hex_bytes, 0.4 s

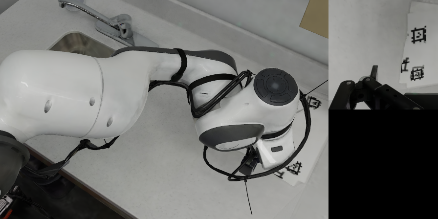R 224 801 409, 14 98 16, 55 -21 81, 88. Camera 926, 0 83 55, 100 0 0

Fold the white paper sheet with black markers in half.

77383B83A7DC807883000
